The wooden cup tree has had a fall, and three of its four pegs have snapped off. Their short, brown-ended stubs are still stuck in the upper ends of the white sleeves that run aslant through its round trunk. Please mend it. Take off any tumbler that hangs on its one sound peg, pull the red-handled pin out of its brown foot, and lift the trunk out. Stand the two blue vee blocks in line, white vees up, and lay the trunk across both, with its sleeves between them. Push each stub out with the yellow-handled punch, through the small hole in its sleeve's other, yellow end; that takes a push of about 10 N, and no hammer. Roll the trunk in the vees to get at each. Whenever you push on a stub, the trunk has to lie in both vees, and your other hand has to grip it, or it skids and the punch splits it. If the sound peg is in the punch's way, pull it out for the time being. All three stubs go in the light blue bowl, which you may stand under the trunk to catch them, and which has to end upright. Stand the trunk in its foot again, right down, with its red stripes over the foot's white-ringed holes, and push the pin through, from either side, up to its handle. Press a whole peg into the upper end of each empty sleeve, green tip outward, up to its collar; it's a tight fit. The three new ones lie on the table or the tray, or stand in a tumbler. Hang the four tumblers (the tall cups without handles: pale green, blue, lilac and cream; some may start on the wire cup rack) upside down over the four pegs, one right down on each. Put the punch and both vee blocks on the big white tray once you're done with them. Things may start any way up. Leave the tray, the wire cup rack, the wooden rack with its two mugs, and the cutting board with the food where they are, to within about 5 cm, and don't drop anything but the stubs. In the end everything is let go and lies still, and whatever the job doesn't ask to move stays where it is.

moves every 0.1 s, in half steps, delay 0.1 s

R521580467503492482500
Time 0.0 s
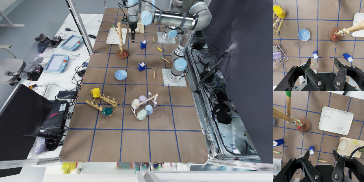C560 R488672581499600500482499598087 L494669479500600500499500600088

R589748405514470440500
R587744407514472442500
R580706424512476450500
R653780407522464429500
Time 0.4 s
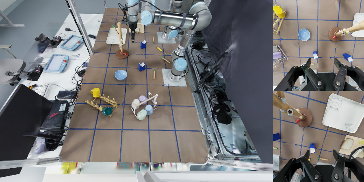C560 R494691574514599504475499597087 L494669479500600500499500600088

R630718430518470443500
R608672447515476456500
R625666454517474453500
R591616471513482468500
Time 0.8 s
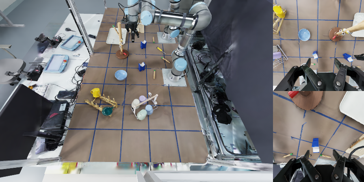C560 R508717565536592514463500593087 L494669479500600500499500600088

R567584480509486476500
R542550489506492486500
R522526495504496492500
R512512498
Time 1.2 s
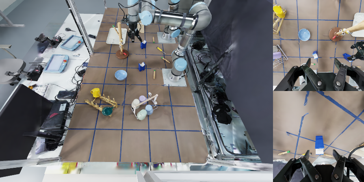C560 R517729562544587520458500591087 L494669479500600500499500600088

R506506500
hold
hold
hold
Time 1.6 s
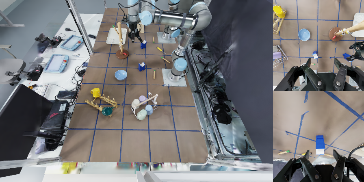C560 R519730562546586521457500590087 L494669479500600500499500600088

hold
hold
R504508502500500502480
R512518502500500502480
R516526504500500502480
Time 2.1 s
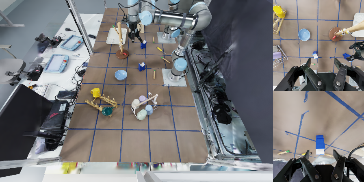C560 R519730562546586522457500590087 L494669479500600500499500600088

R520532505
R522536505500500500495
R522538507
R522540509
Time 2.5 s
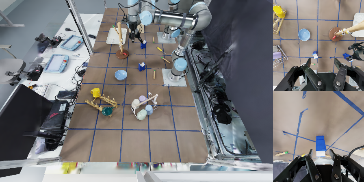C560 R521734563546586522457500590067 L494669479500600500499500600088

R516532508
R516532508
R516534508
R516532508
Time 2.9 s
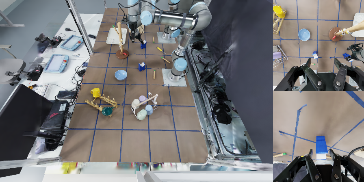C560 R524738564546586522457500590067 L494669479500600500499500600088

R514528508
R510522506
R506516504
R504510502
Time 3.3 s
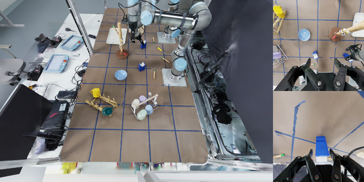C560 R525742564546586522457500590067 L494669479500600500499500600088

R502506502500500500460
R500504502500500500460
R500502502500500500460
hold
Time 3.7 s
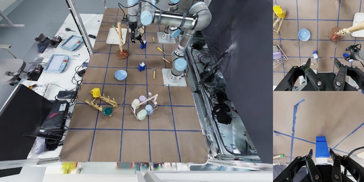C560 R526743565546586522457500590060 L494669479500600500499500600088

R500500500498500500460
R500494500498500500460
R502488498498500500460
R500490498498500502460
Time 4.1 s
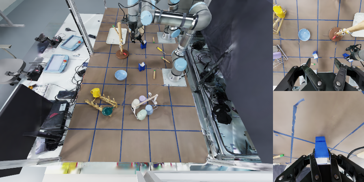C560 R526743565546586522457500590046 L494669479500600500499500600088

R500490498
R500492498
R500494498
R500494498
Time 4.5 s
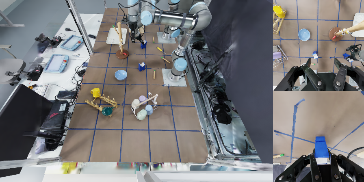C560 R526742565546586521457500590046 L494669479500600500499500600088

R500480498
R500464498
R500446500
R498430498
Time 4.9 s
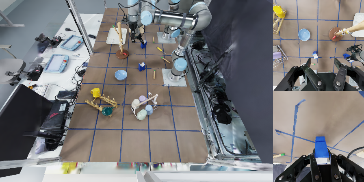C560 R526740565545587521457500590046 L494669479500600500499500600088

R500430500
R500432500
R500450500
R500468498
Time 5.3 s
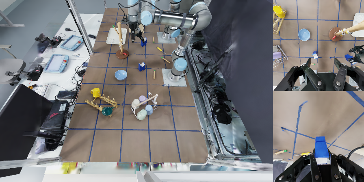C560 R526732565545587521457500590046 L494669479500600500499500600088

R500482498
R498490498
R498496498
R498498500
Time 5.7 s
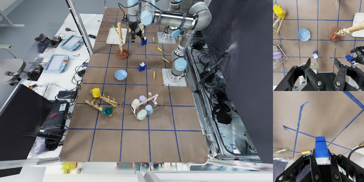C560 R526729565545587521457500590046 L494669479500600500499500600088

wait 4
R500506506500508500490
R503518520500532500490
R503534536500566500490
R506548550500598500490
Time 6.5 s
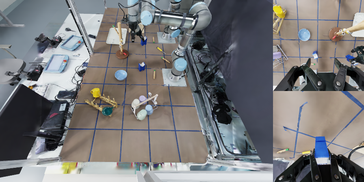C560 R526729565546587519461500592046 L494669479500600500499500600088

R506554558500618500490
R504554556500620498490
R503544546500600498490
R503530530500570498490
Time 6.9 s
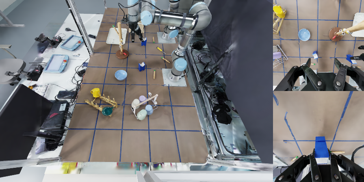C560 R526735572550587498504500600046 L494669479500600500499500600088

R503516518500542498490
R500508508500522500490
R500504504500512500490
hold
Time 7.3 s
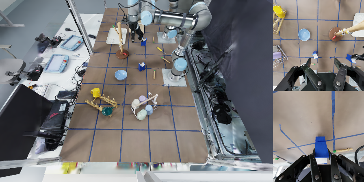C560 R527738574549586487527500596046 L494669479500600500499500600088

hold
hold
hold
hold
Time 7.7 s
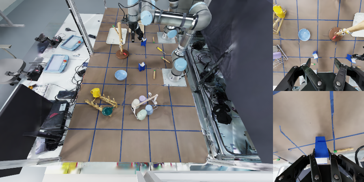C560 R527738575548586485529500596046 L494669479500600500499500600088

R500502500
R500504500
R500506500
R500506500
R502508500
R502510500
R502510500
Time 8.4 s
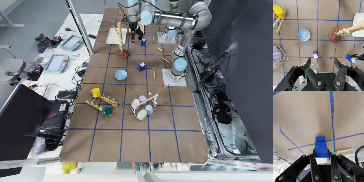C560 R526739575548587485529500596046 L494669479500600500499500600088

R500510500
R500510500
R500510500
R500512500
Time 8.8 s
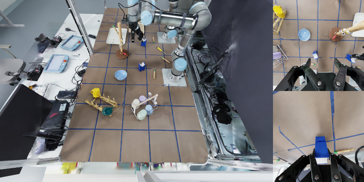C560 R526740575548587485529500596046 L494669479500600500499500600088

R502512500
R502512500
R502510500
R502510500
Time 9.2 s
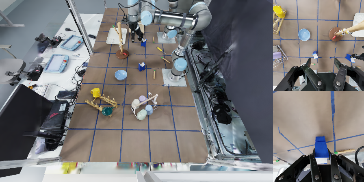C560 R526741575548587485529500596046 L494669479500600500499500600088

R500510500
R500510500
R500512500
R500512500
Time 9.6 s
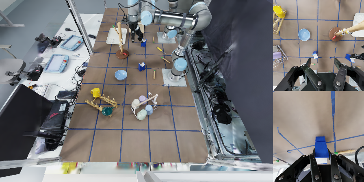C560 R526742575548587485529500596046 L494669479500600500499500600088

R502512500
R502510500
R502510500
R500500500
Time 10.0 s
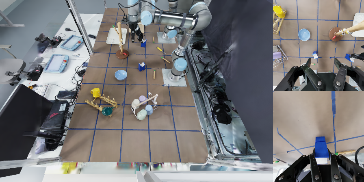C560 R526743574548587485529500596046 L494669479500600500499500600088

hold
R500498500
R500496500
hold
R500496500500500500518
R500498500500500500518
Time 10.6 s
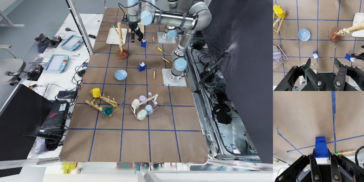C560 R526742574548586485529500596046 L494669479500600500499500600088

R500498500500500500518
R500498500500500500518
R500500500500500500515
hold
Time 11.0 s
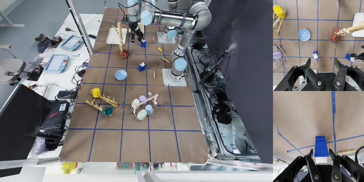C560 R526742574548586485529500596064 L494669479500600500499500600088

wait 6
R490482502
R480466507
R468432509
R458406513
R464376511
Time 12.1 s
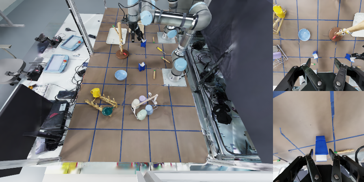C560 R524739575548586485529500596064 L494669479500600500499500600088

R474356509
R486350506
R494350504
R498370502
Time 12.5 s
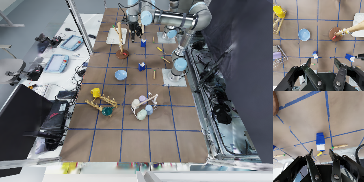C560 R521725576548586485529500596064 L494669479500600500499500600088

R500390502
R502424502
R502452502
R502472502
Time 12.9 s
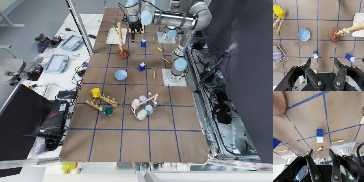C560 R520709576548586485529500596064 L494669479500600500499500600088

R502486502
R500492502
R500496502
hold
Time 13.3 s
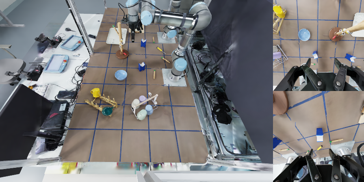C560 R520707576548586485529500596064 L494669479500600500499500600088

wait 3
L482516489
L439564452504500498500
L381632396508500496500
L335710325514500496500
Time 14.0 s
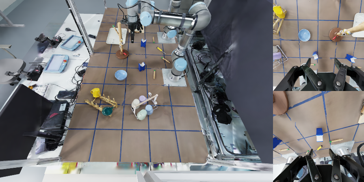C560 R520707576548587485529500596064 L492672478500600501499499600088

L359686344512500496500
L398642379510500498500
L399676341512500500500
L400724291516500500500
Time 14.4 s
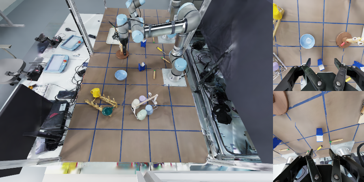C560 R520707576548587485529500596064 L476691462501600505499495600088

L418694316514500502500
L446648360510500500500
L459664343510500502500
L471672335510500504500
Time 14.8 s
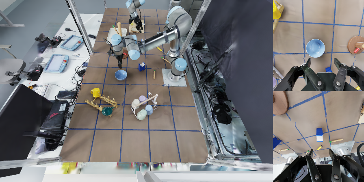C560 R520707576548587485529500596064 L464715439501599511499489599088

L480644363510500504500
L488624380508498504500
L496582424506500502500
L499550454
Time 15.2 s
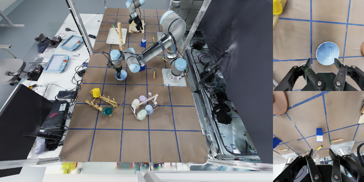C560 R520707576548586485529500596064 L461731424500599514499486599088

L501528476
L502514488
L502508494
L500504498
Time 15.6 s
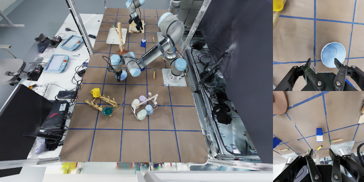C560 R520707576548586485529500596064 L461736418500599516499484599088

hold
hold
hold
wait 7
L500510502500498500460
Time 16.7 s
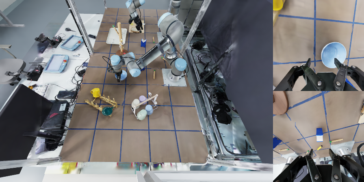C560 R520707576548586485529500596064 L461737418500599516499484599088

L500522506500498500460
L500532510500498500460
L502540512
L502546512500500500460
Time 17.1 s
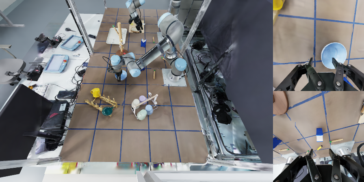C560 R520707576548586485529500596064 L461738419500599516498484599068

L502548510500500500473
L502552510500500500487
L502542506500500500487
L502534506
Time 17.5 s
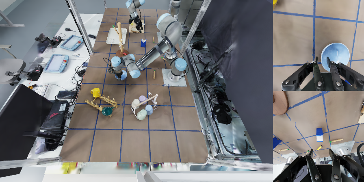C560 R520707576548586485529500596064 L461743420499599516498484599036

L502526504
L502520504
L502516502
L502512502500500498466
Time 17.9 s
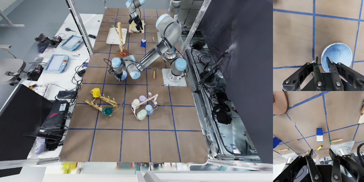C560 R520707576548586485529500596064 L461746420499599516498484599035

L502510502500500498466
L502508500500500498466
L500506500
L500502500500500500479
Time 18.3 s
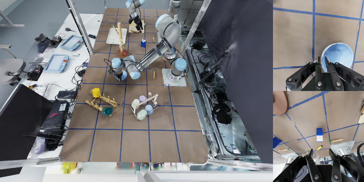C560 R520707576548586485529500596064 L461748421500599516498484599015

L500500500500500500493
hold
hold
hold
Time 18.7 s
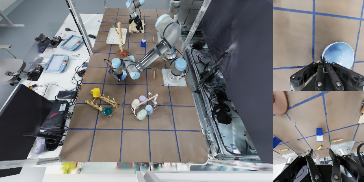C560 R520707576548586485529500596064 L461748421500599516498484599004

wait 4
L500484500
L500468500
L500448500
L498428500
L498424498
L498428498
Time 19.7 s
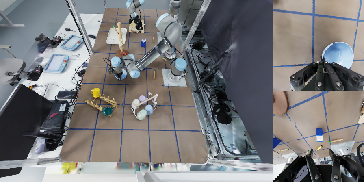C560 R520707576548586485529500596064 L461743421500599516498484599004

L498446500
L498462500
L500476500
L500484500
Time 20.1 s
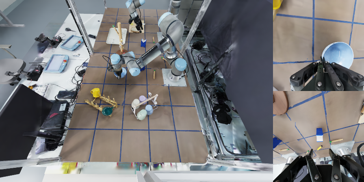C560 R520707576548586485529500596064 L461737421500599516498484599004

L500490500
L498492498
L498494498
L498496498
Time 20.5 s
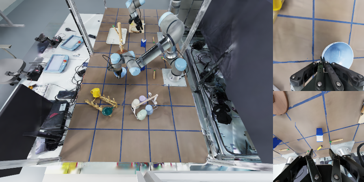C560 R520707576548586485529500596064 L461736421500599516498484599004

hold
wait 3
L503502520500502500497
L506506574500510500497
L515512654502520500497
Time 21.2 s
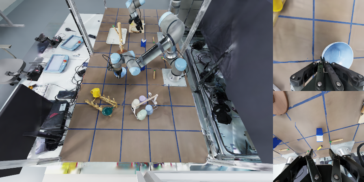C560 R520707576548586485529500596064 L461735421500599516499484599004

L535518745502532502497
L535516717502528502497
L564520774502538502497
L554516706500528500497
